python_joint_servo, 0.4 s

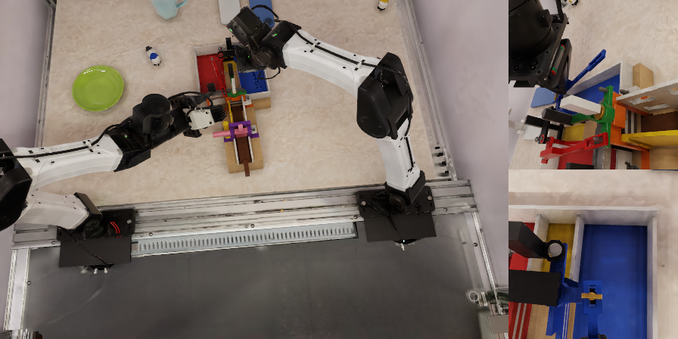R joints 46 125 108 -43 13 35, 405 -38 104, 49 19 -85, 16 -98 -12, 7. L joints -53 83 35 26 -2 46, 259 68 147, 59 -72 -37, -70 -22 -67, 37. Camera -143 -11 912, 28 -2 -96, -8 -100 0
right.servo_j([0.804, 2.183, 1.880, -0.753, 0.228, 0.607])
right.gripper.move(0.007)
left.servo_j([-0.918, 1.441, 0.609, 0.452, -0.033, 0.804])
left.gripper.move(0.037)

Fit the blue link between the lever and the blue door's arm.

right.servo_j([0.833, 2.286, 2.084, -0.954, 0.309, 0.797])
right.gripper.move(0.000)
left.gripper.move(0.038)
